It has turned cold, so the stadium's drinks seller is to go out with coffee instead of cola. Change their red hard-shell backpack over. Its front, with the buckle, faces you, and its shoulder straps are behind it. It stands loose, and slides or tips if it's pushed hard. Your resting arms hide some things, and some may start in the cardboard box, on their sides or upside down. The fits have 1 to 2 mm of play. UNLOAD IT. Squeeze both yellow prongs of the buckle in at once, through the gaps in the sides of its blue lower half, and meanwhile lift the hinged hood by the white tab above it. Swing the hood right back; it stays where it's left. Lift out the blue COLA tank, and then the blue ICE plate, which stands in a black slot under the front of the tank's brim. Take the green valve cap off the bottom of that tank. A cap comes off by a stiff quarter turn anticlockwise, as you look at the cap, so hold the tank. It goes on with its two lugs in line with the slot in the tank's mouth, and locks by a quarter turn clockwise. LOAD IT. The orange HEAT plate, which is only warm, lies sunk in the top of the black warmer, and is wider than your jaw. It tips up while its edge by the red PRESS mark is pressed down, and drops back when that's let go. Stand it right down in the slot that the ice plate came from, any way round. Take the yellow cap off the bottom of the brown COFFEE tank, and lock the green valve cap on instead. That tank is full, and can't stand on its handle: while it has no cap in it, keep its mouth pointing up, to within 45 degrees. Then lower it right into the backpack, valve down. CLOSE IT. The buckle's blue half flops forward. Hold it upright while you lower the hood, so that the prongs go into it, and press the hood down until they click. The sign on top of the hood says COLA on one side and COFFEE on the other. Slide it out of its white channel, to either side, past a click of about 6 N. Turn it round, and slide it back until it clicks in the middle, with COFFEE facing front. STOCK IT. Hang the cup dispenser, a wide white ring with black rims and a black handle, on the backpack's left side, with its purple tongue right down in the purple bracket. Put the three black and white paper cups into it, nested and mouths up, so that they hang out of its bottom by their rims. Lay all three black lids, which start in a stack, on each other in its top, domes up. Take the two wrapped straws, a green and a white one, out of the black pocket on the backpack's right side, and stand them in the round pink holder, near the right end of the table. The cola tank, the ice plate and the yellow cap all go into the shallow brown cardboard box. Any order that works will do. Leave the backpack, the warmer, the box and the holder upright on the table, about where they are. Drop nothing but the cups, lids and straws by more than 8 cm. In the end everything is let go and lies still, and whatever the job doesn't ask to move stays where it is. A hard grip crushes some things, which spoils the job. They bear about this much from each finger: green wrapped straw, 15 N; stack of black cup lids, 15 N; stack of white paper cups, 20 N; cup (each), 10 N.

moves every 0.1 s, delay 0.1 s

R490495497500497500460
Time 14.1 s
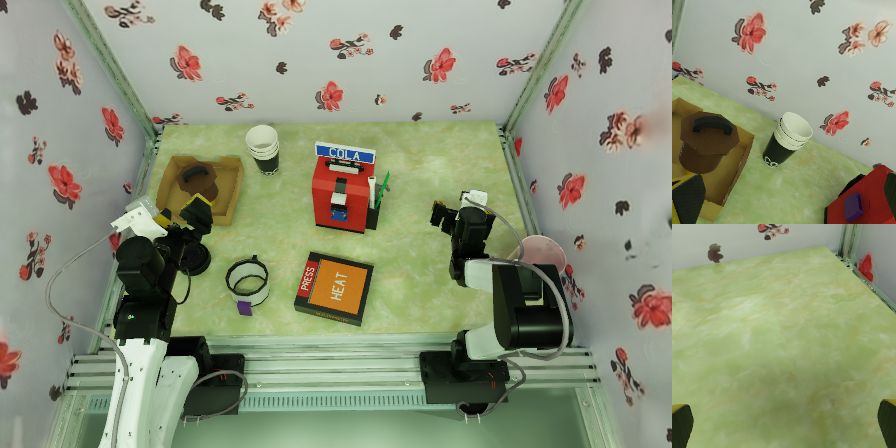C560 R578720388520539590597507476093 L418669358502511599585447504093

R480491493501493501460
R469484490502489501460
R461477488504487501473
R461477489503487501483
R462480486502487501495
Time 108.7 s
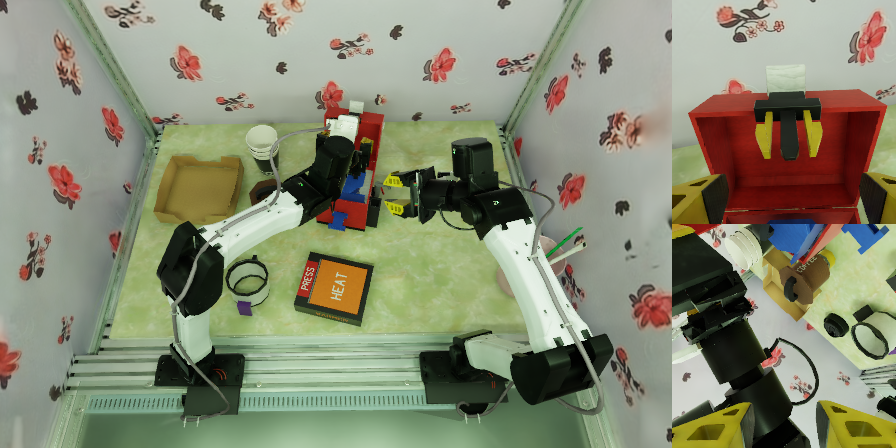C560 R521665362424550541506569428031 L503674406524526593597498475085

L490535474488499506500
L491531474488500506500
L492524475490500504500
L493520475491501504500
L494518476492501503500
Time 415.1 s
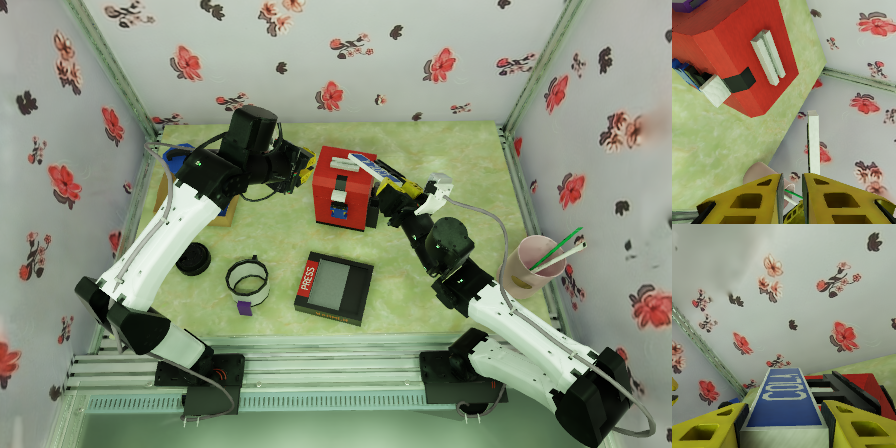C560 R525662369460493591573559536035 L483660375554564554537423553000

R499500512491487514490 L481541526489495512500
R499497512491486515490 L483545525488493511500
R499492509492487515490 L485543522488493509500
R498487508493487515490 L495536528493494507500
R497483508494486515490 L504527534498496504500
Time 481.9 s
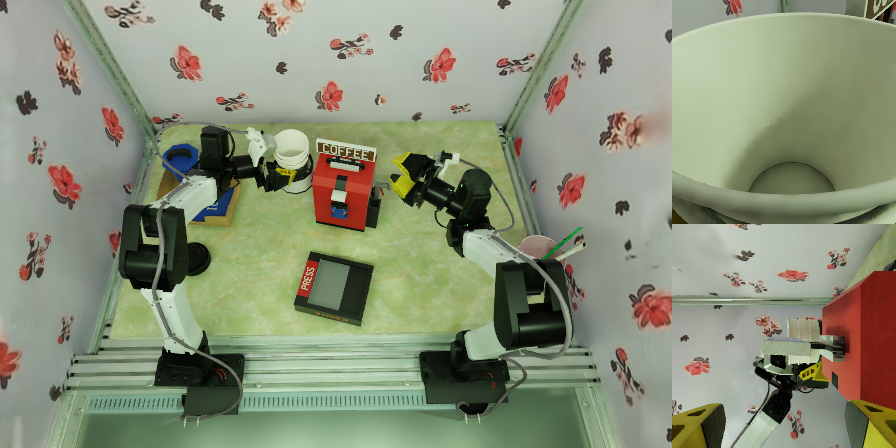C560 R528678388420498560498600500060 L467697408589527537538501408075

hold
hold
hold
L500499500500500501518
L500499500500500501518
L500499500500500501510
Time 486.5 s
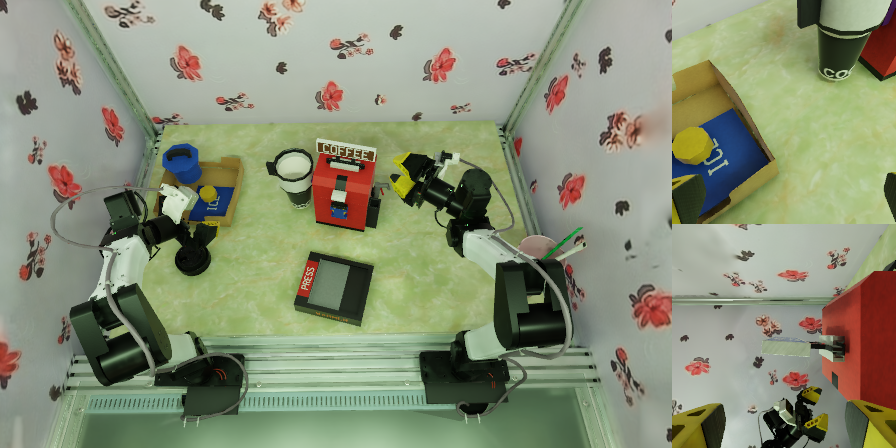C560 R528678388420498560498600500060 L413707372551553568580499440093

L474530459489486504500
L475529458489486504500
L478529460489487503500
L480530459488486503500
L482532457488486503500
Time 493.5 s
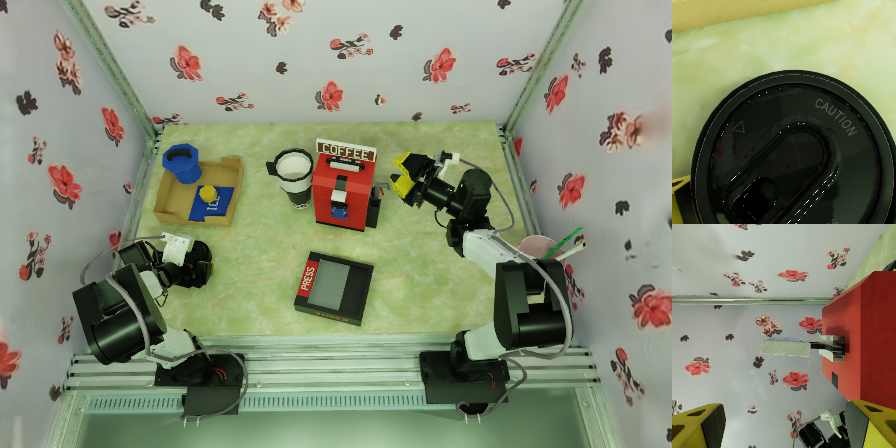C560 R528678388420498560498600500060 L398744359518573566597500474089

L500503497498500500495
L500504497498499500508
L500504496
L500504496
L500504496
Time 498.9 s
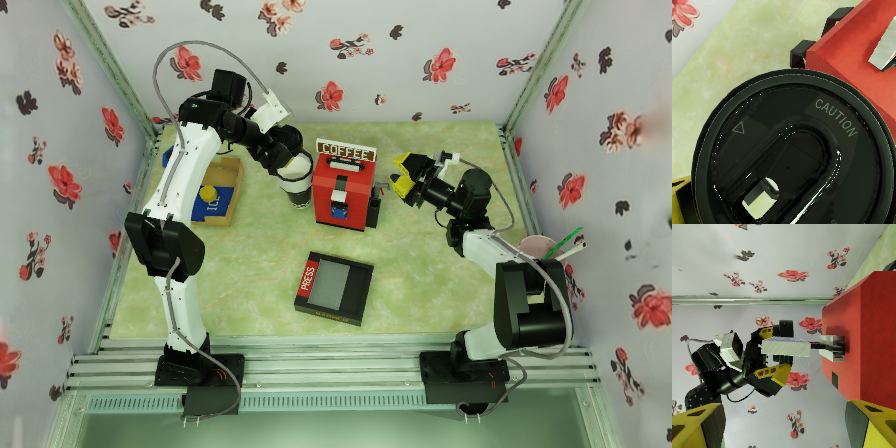C560 R528678388420498560498600500060 L464682407552578536556501417089

L505524503496503504500
L502524501497503503500
L501525501497502503500
L501527501497502503500
L502522502499502503500
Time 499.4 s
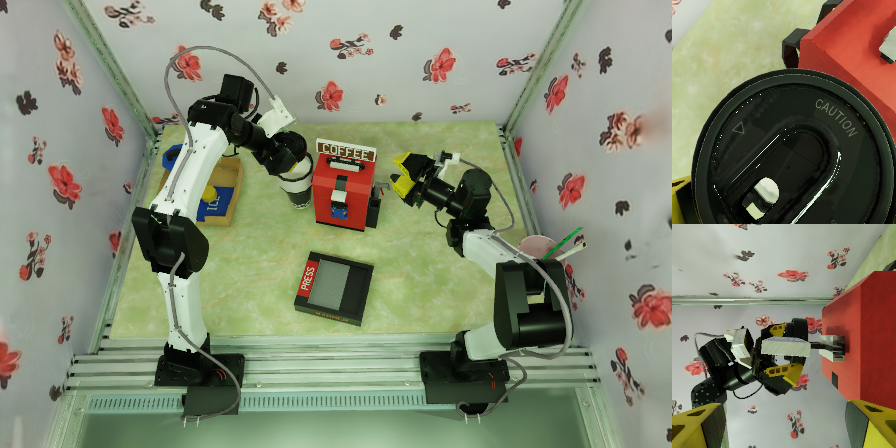C560 R528678388420498560498600500060 L464688407551580532555498417089

L502518504501502503500
L502517503501502502500
L502512503502502502500
L501508503502502502500
L501503503503502502500
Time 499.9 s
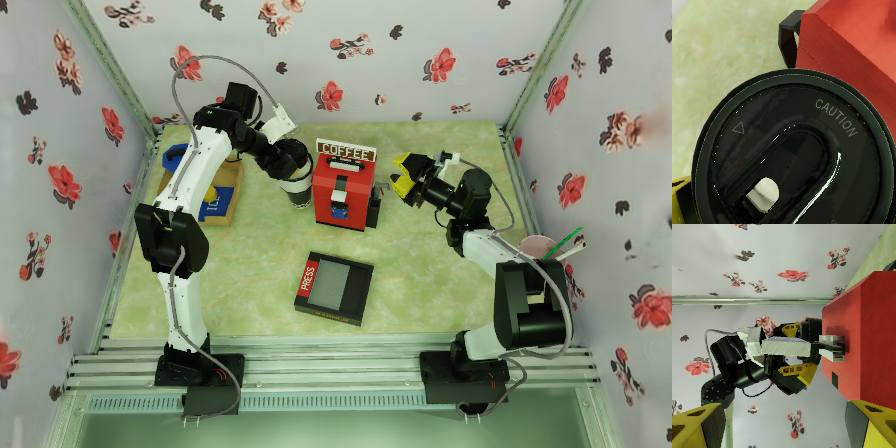C560 R528678388420498560498600500060 L465693407551580531555497417089

L501502502502502502500
L501502501502502502500
L501503501502502502500
L500503501502502502500
L500503500
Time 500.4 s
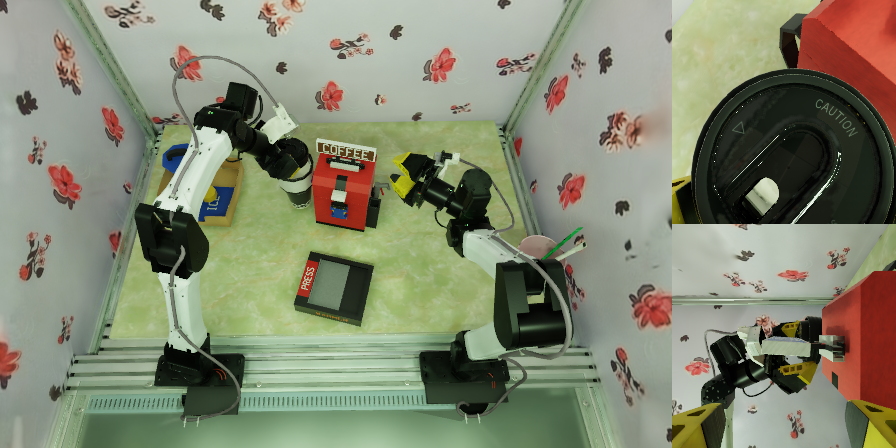C560 R528678388420498560498600500060 L465693407551580532554498416089

L499502500
hold
hold
hold
hold
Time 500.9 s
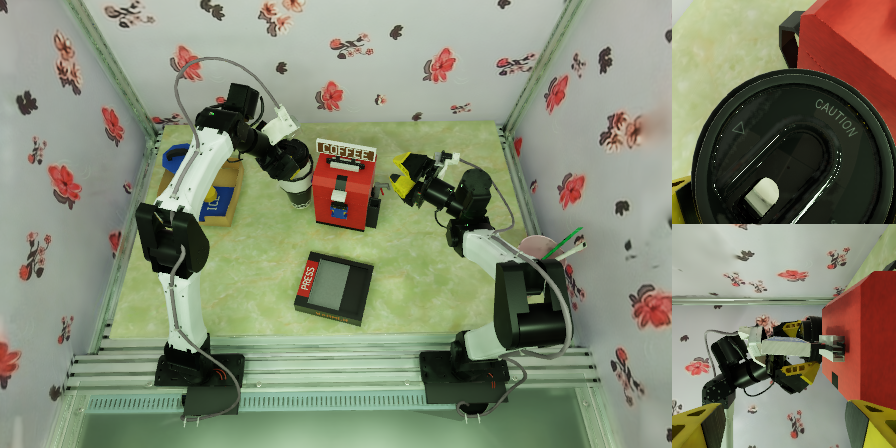C560 R528678388420498560498600500060 L465693407550580532553500415089

hold
hold
L500502499
L500505499499501499500
L500504499
L501502500
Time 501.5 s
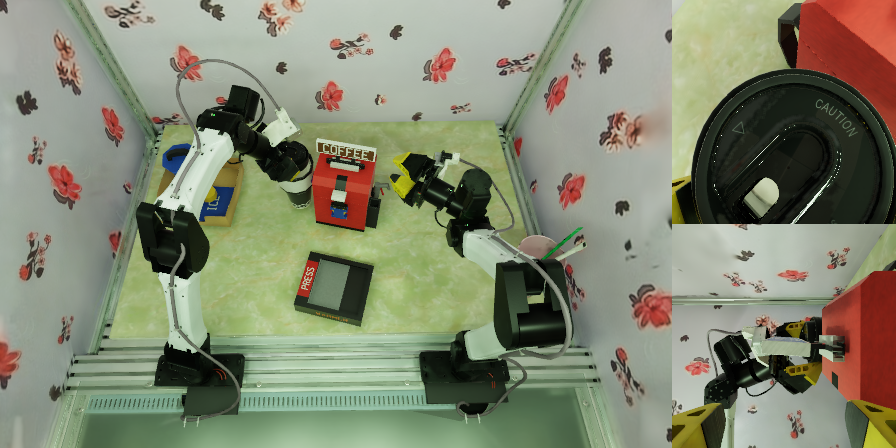C560 R528678388420498560498600500060 L465695407550581531553499415089

L502504500500501497500
L501504499500501497500
L501500499501501497500
L502493500502501497500
L502490500502501497500
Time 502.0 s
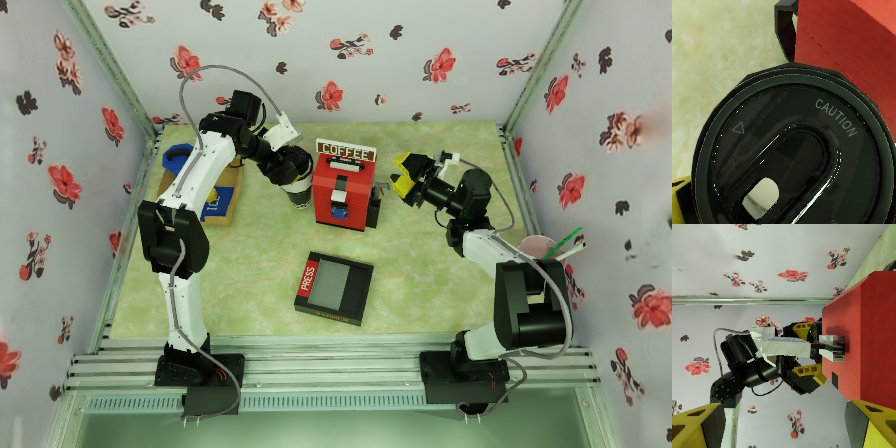C560 R528678388420498560498600500060 L465699407550581530553499415089

L501491500501501497500
L501491500501501497500
L501491500501500497500
L501492500
L501493500
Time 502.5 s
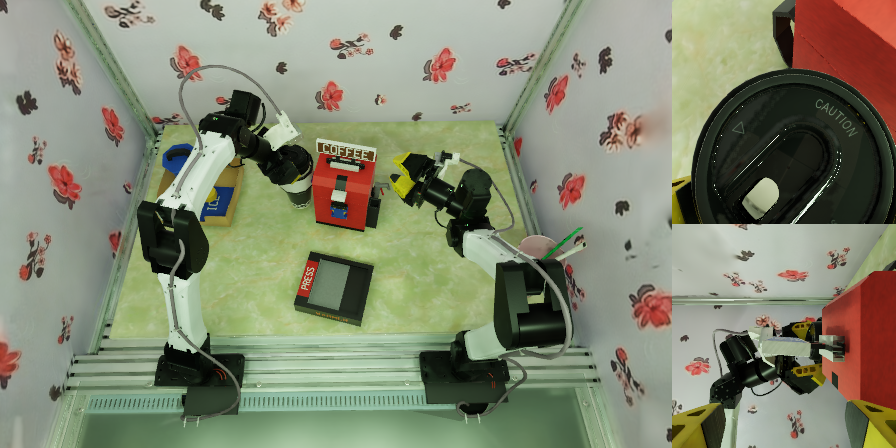C560 R528678388420498560498600500060 L466697407552580530552498415089

L500496501
hold
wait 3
L499503502
L498505504
L498505503
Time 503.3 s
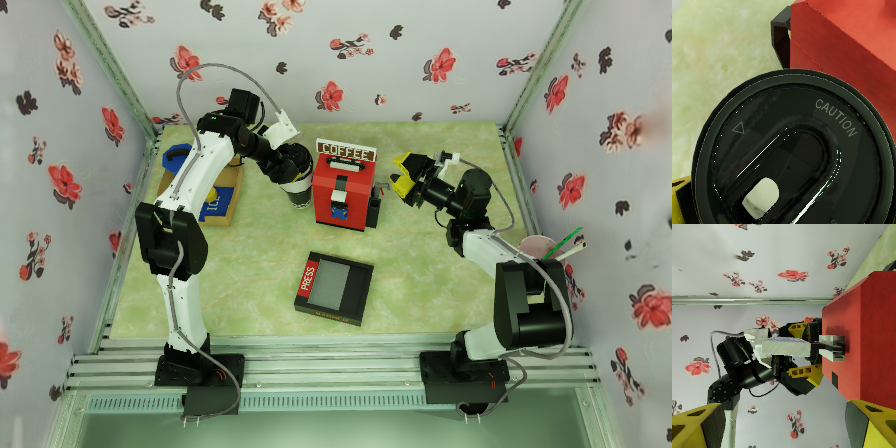C560 R528678388420498560498600500060 L466696407553579531552499414089

L498506502
L498506502
L497506501
L498507501
L498507501
L497506501
L498506500
L498506500
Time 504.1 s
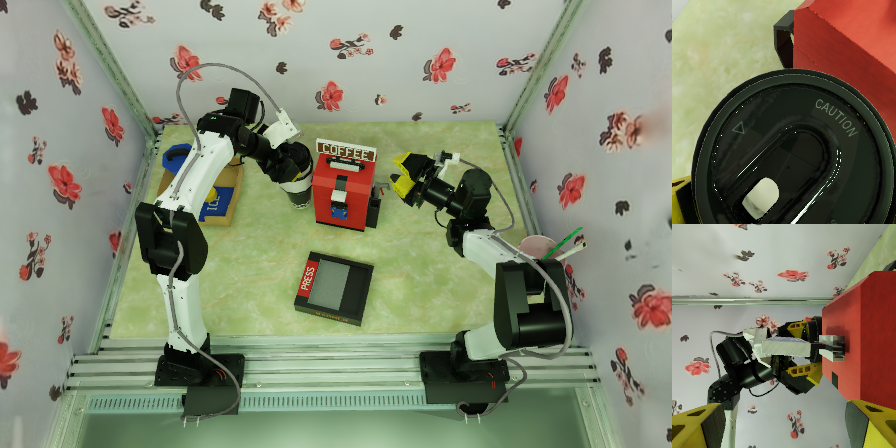C560 R528678388420498560498600500060 L466696407553579532552499415089

L499506500
L499506500
L499506500
L499506500
L500506499
L500506499
L500506499
L501504500
L501503500
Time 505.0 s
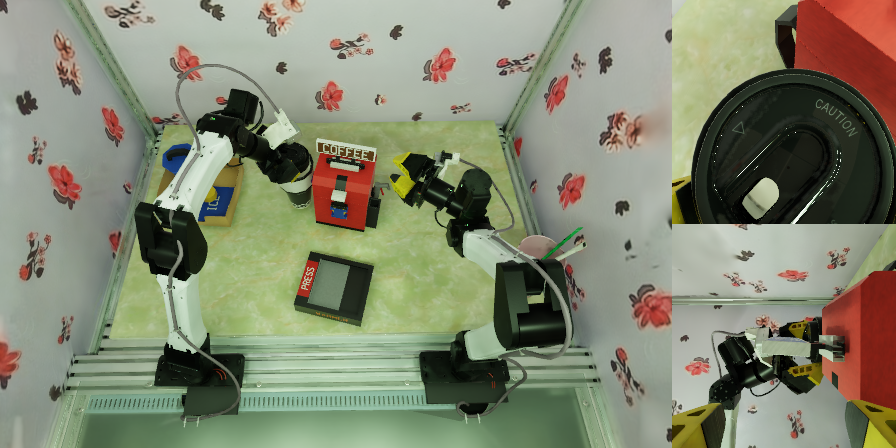C560 R528678388420498560498600500060 L465697407553579531552499415089

L501503500
L501502501
L501502500
L500502500
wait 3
L501503500
L501505499
L502505500
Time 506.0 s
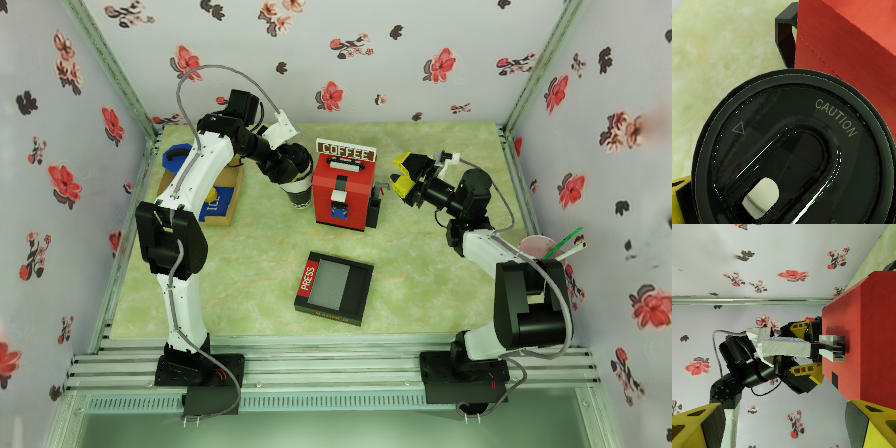C560 R528678388420498560498600500060 L465698407552580530552498415089

L503503501
L504499502
L503500501
L502500501
L502500501
L502500501
L502500501
L501499502
L501500502
L501500502
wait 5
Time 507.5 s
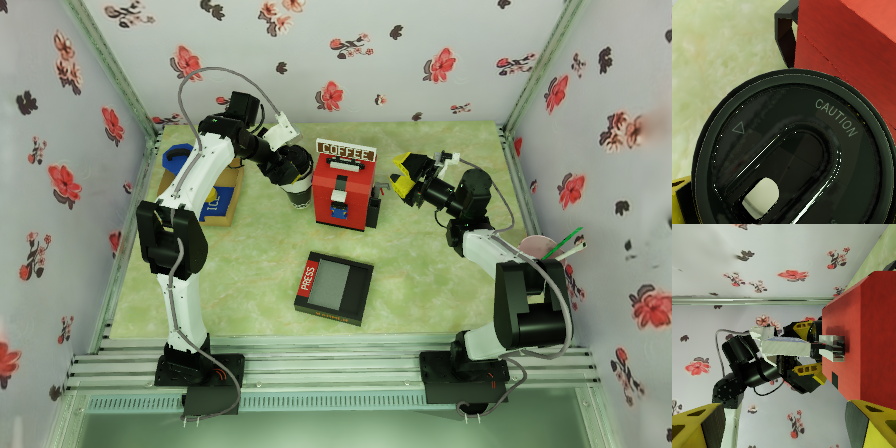C560 R528678388420498560498600500060 L466699407553579531553498415089

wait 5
L502499501
L502499501
L503499501
L504499500
L504499500
L504499500
L504499500
L504499500
L503499500
L503499500
L503499500
L503499500
L502498500
L501497499
L501498499
L501498499
L501498499
L501498499
L501497499
L501498499
L501498499
L500498499
L500498499
L499494499
L499491499
L499491499
L496493498
L495497496
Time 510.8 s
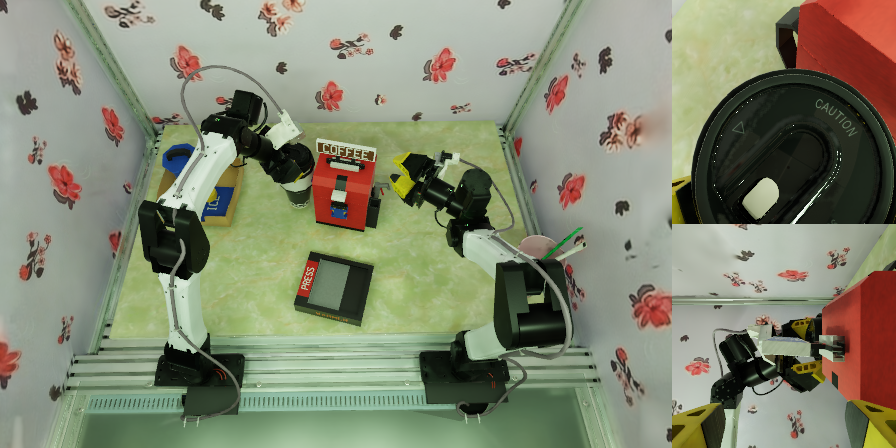C560 R528678388420498560498600500060 L467698408552579532553499415089

L495500496
L495500496
L495500496
L495500496
L495500496
L495500496
L495500496
L495500496
L496500496
L498499496
L498499496
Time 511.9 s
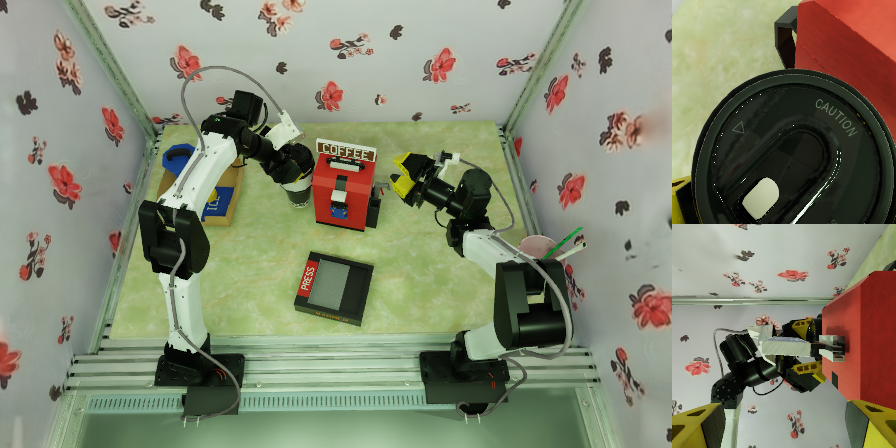C560 R528678388420498560498600500060 L467698408552579531552499415089

L498499496
L497497496
L497494497
L497494497
L497494497
L498494497
L498494497
L498494498
L498494498
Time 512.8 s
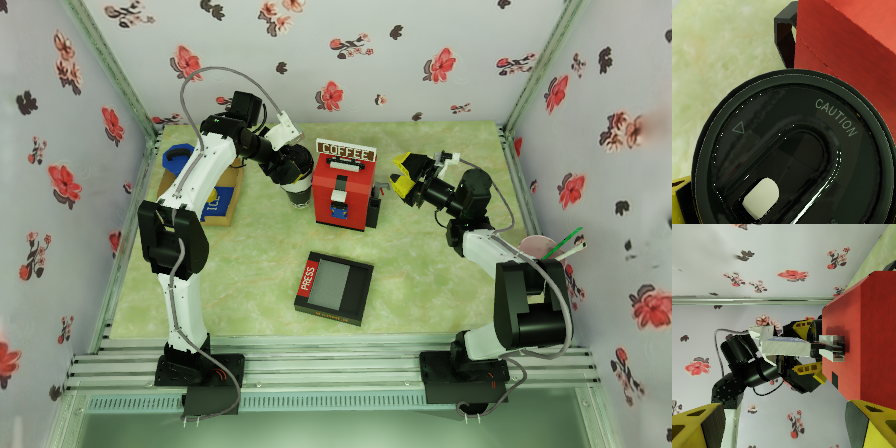C560 R528678388420498560498600500060 L466699408552580531553498415089

L499494498
L500494498
L500494499
L500494500
L500494501
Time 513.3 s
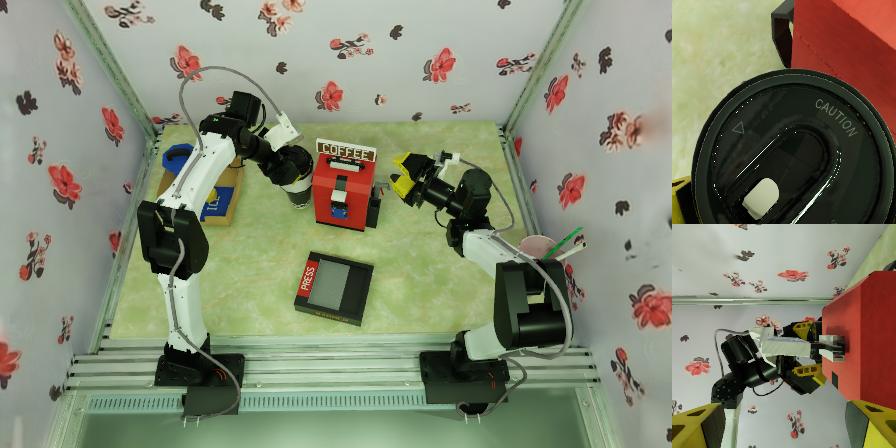C560 R528678388420498560498600500060 L466698406552580529552497415089

L501494502
L501495503
L501495503
L501497503
L501497502
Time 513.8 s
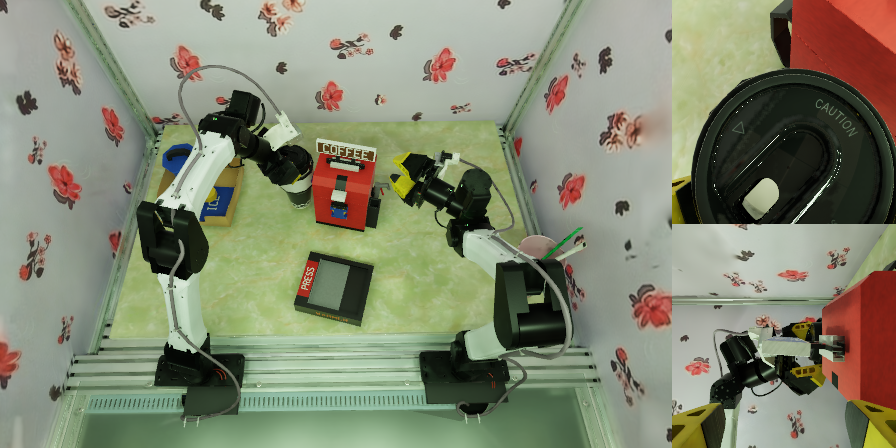C560 R528678388420498560498600500060 L466698406552580529552497415089

L501497502
L501497502
L501497502
L501498502
L501499503
L501499503
L501500502
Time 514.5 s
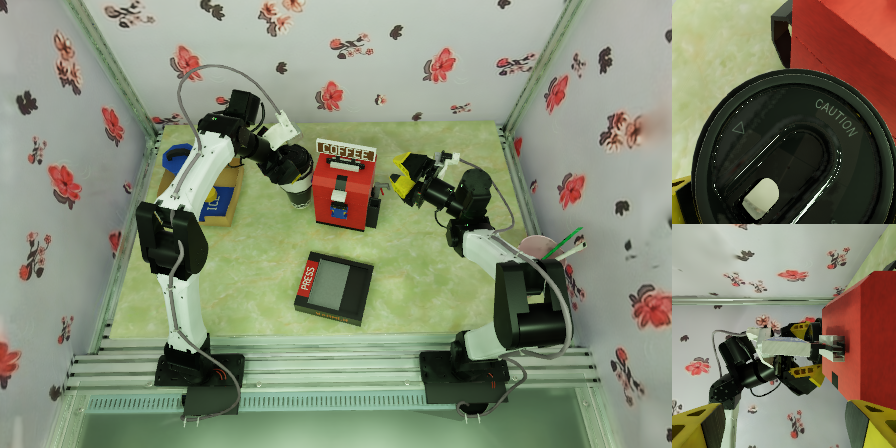C560 R528678388420498560498600500060 L466697407552580530552498415089

L501500502
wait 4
L501502500
L501503500
L501505501
L501506501
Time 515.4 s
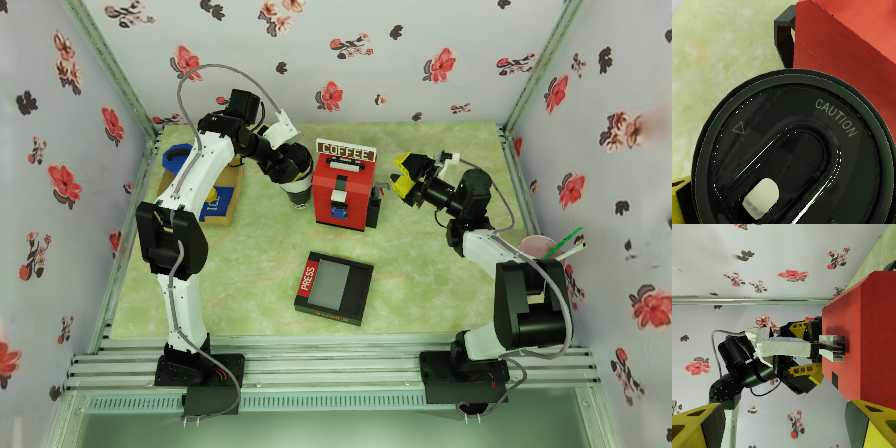C560 R528678388420498560498600500060 L466697407553579531552499415089

L501507500
L501507499
L500507498
L500508498
L500508498
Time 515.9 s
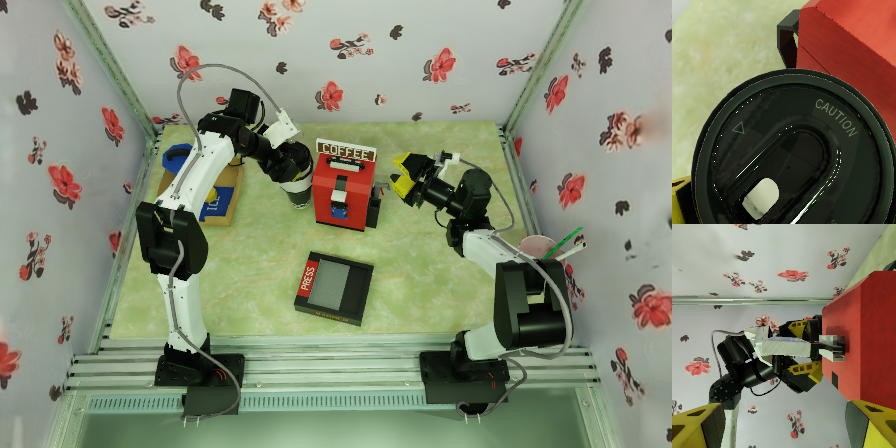C560 R528678388420498560498600500060 L466697408553579532552499415089

L500508498
L500508498
L500508498
L500507498
L500505498
L500504499
L500503499
L500502500
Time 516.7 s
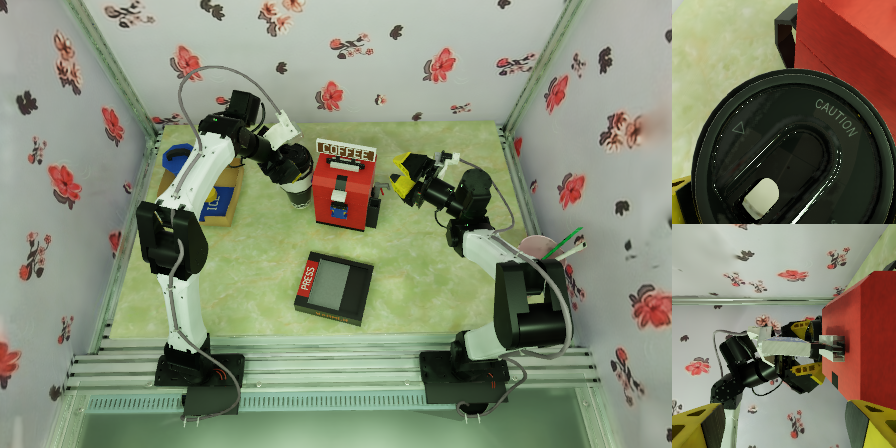C560 R528678388420498560498600499060 L466698407553579531552499415089

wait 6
L500502499
L500503499
L500504499
L500503499
hold
hold
hold
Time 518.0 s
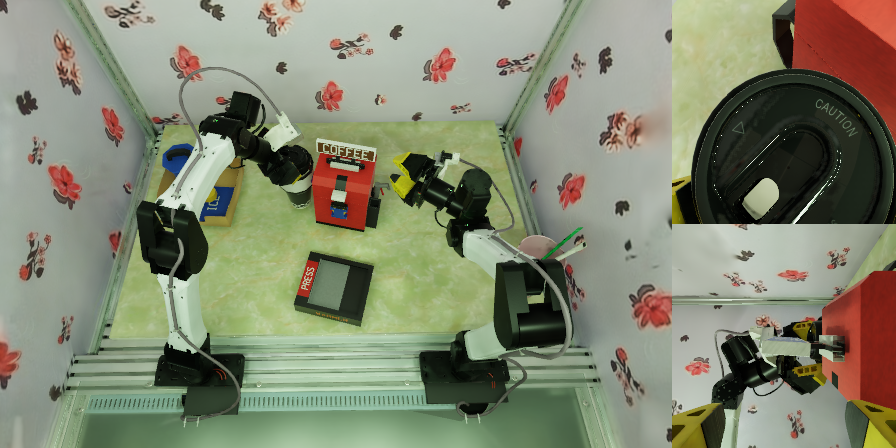C560 R528678388420498560498600499060 L466699407552580530552498415089

hold
hold
hold
hold
L499500499500500501514
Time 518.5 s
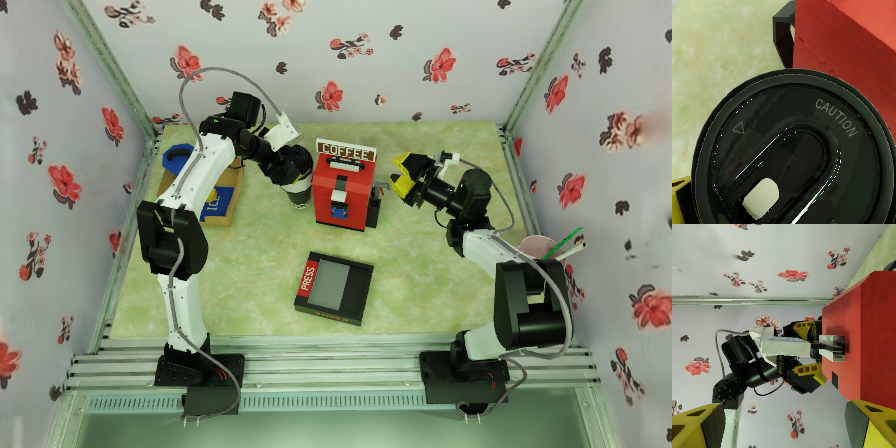C560 R528678388420498560498600499060 L466699407553579531552498415089

hold
hold
L498500499
L498500499
L498500499
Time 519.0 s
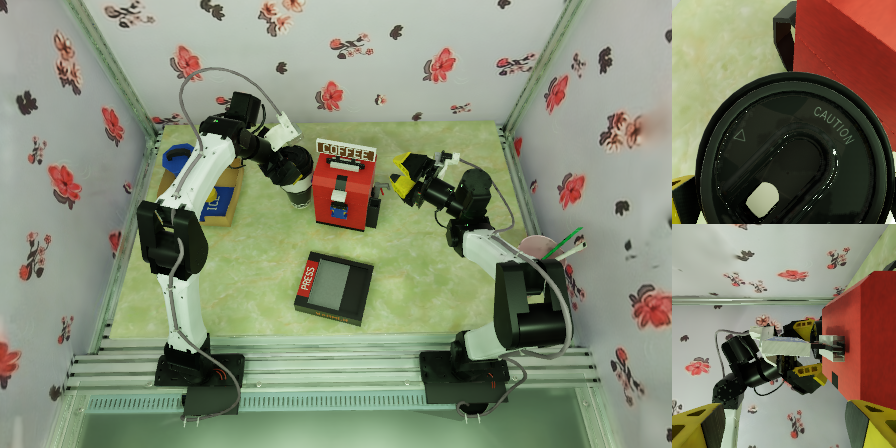C560 R528678388420498560498600499060 L466699407553579531552498415093

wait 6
L497499498
L495499497
L492498494
L490498492
L485495490
L481492489
L476485486
L472478483
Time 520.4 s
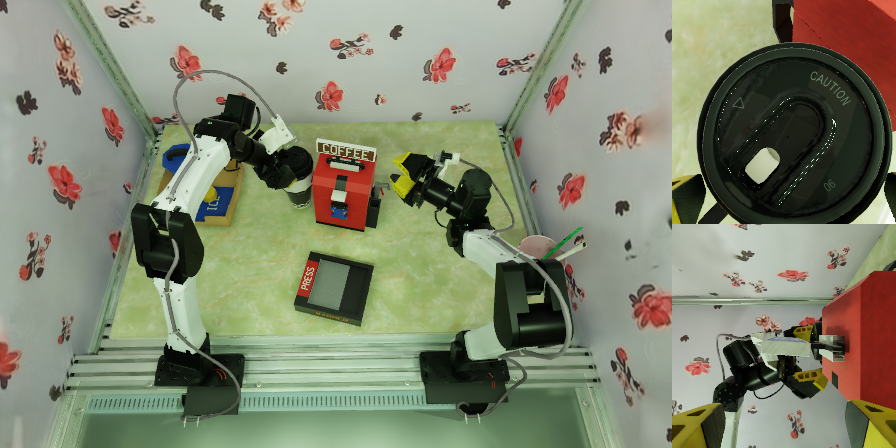C560 R528678388420498560498600499060 L460698404550581530554498416093

L471472482502502498500
L473470480501502497500
L484478483501503496500
L495487488500504496500
L504493492499504496500
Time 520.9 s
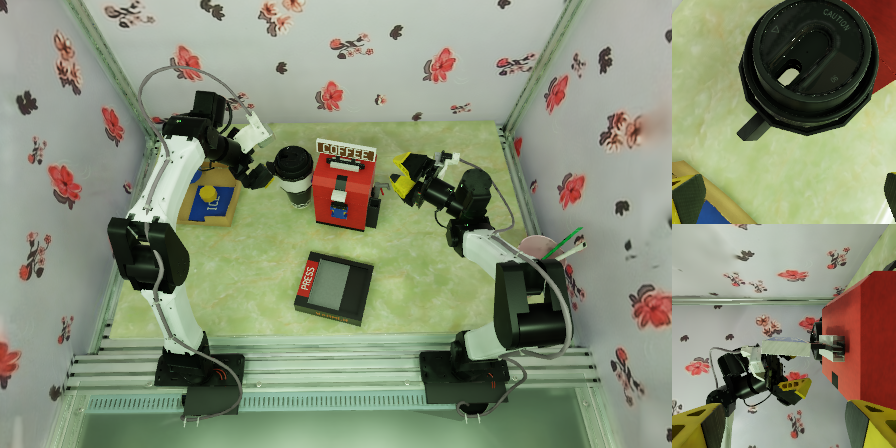C560 R528678388420498560498600499060 L450691400549581533555501416093

L506496494499504496500
L506495496500503496500
L506495497500503496500
L505495498500503496500
L503496499500502497500
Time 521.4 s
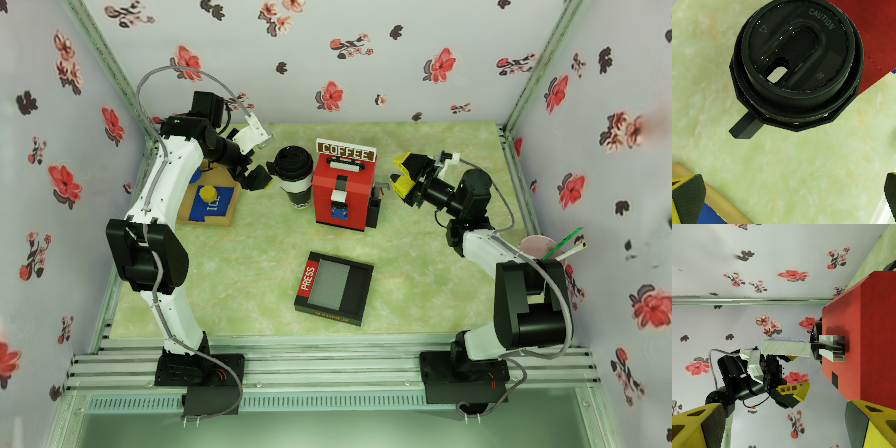C560 R528678388420498560498600499060 L451691398551580530553499415093

L502497500
L500497502
L499498502
L498498502
L498498502
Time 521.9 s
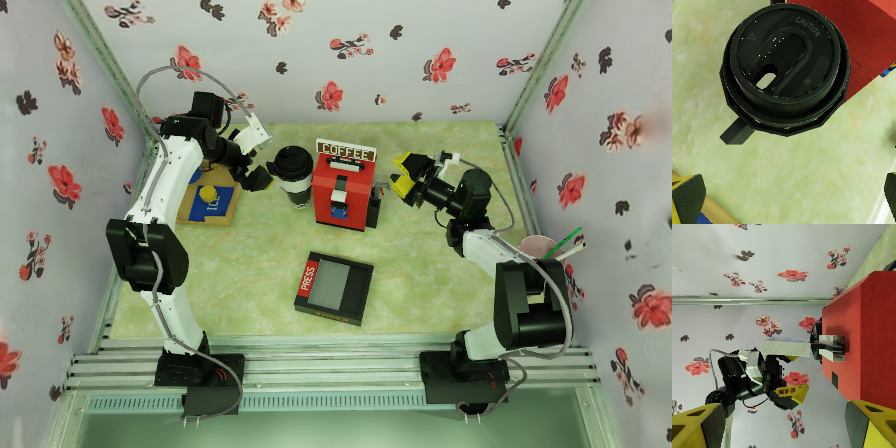C560 R528678388420498560498600499060 L452690398553579529552497414093

L499498502
L500498502
L500498502
hold
hold
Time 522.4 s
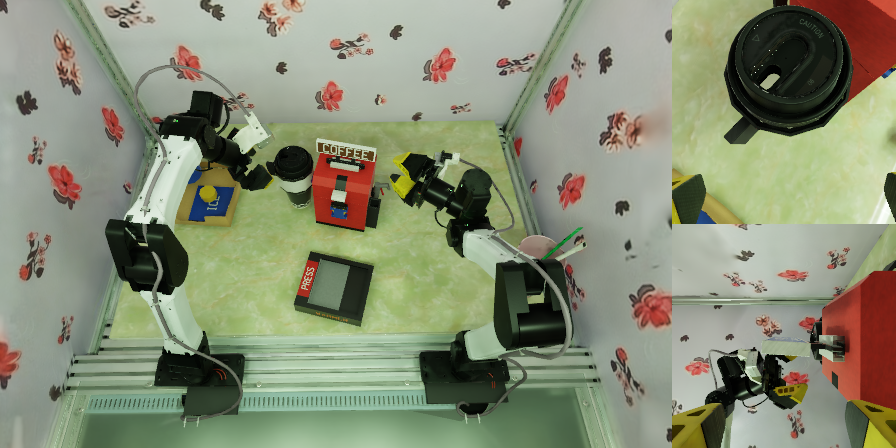C560 R528678388420498560498600499060 L451689398553579530552498414093

hold
hold
hold
hold
hold
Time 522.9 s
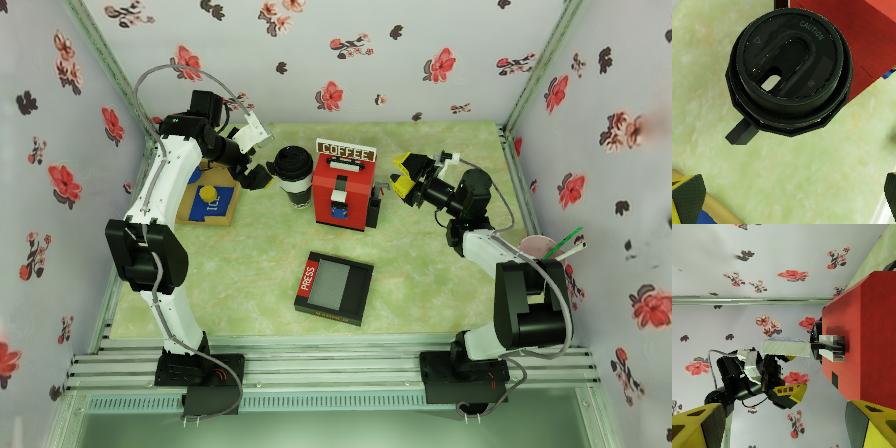C560 R528678388420498560498600499060 L451689398553579530552498414093

hold
hold
hold
hold
hold
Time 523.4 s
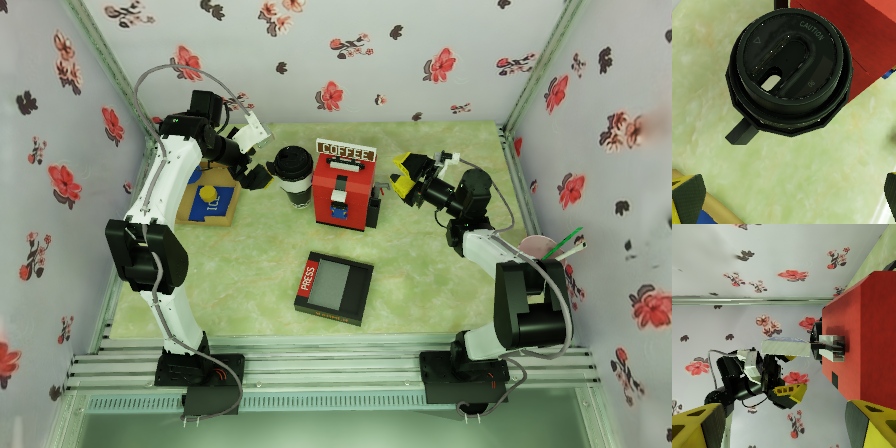C560 R528678388420498560498600499060 L451689398553579530552498414093

hold
hold
hold
hold
hold
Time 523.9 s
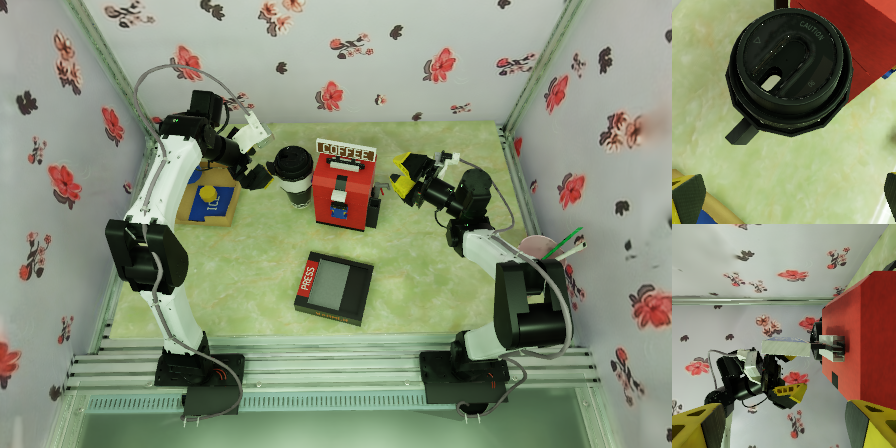C560 R528678388420498560498600499060 L451689398553579530552498414093

done
